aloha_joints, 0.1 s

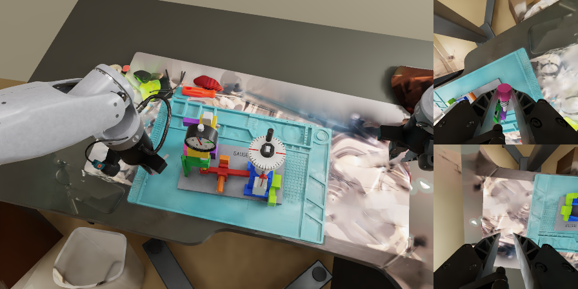R joints 34 -46 -55 -90 -15 -52 41, 442 -275 170, 2 -1 -100, 0 100 0, 21. L joints -17 -26 37 -107 64 -59 -13, 370 224 112, 1 -19 -98, 48 86 -16, 22. Camera 83 40 790, 47 7 -88, 16 -99 0
[-0.305, -0.452, 0.642, -1.874, 1.122, -1.032, -0.226, 0.26, 0.596, -0.811, -0.965, -1.567, -0.255, -0.900, 0.722, 0.26]

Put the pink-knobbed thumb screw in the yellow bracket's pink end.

[-0.406, -0.498, 0.731, -1.812, 1.468, -1.035, 0.179, 0.00, 0.596, -0.811, -0.965, -1.567, -0.255, -0.900, 0.722, 0.27]
